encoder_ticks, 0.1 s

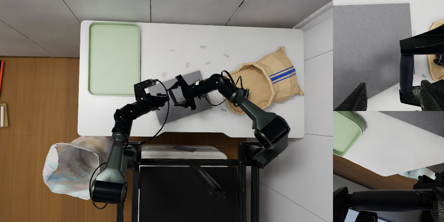R joints 39 119 -84 57 53 59, 262 104 163, -18 72 -67, -83 -48 -29, 71. L joints -6 71 -35 -51 42 10, 251 159 197, 35 -57 -75, 18 -74 64, 44. Camera 160 190 1116, 4 -6 -100, 2 -100 6
2490,3405,1096,2697,2654,2716,71,1980,2852,1649,1466,2527,2162,44

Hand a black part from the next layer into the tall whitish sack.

2507,3417,1062,2689,2660,2748,30,1930,2882,1662,1423,2475,2173,44
